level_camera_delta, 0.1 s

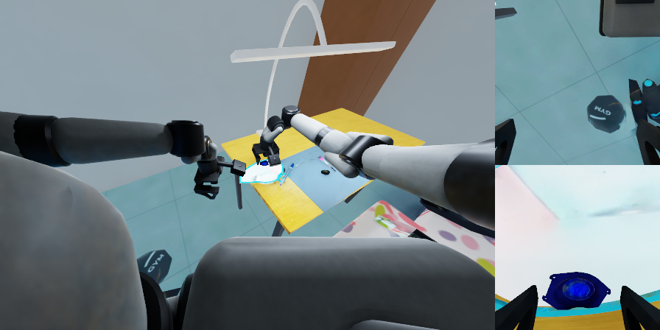R 78 460 471, -1 100 0, -96 -1 -27, 60. L -115 390 283, 0 100 0, -2 0 -100, 89. Base. Camera 479, 0 72 70, 100 0 0

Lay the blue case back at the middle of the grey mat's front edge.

R499498501500512500495 L500500500500500500500
